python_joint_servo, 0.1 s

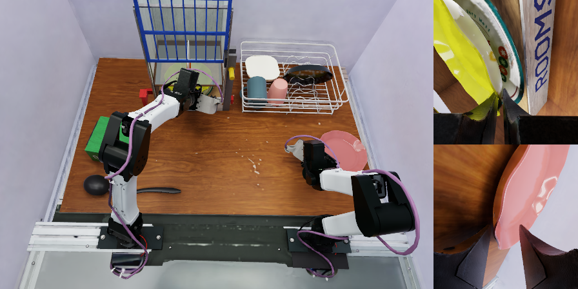R joints 9 82 19 12 38 -52, 267 -390 24, 58 -53 -61, 45 -42 79, 36. L joints -22 114 82 -16 -9 84, 511 168 96, 68 -11 -72, -71 16 -69, 4. Camera -168 68 934, 49 -3 -87, 1 -100 5
right.servo_j([0.156, 1.433, 0.333, 0.201, 0.655, -0.912])
right.gripper.move(0.036)
left.servo_j([-0.391, 1.993, 1.439, -0.272, -0.162, 1.468])
left.gripper.move(0.004)

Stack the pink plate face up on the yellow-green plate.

right.servo_j([0.157, 1.428, 0.331, 0.206, 0.664, -0.912])
left.gripper.move(0.000)
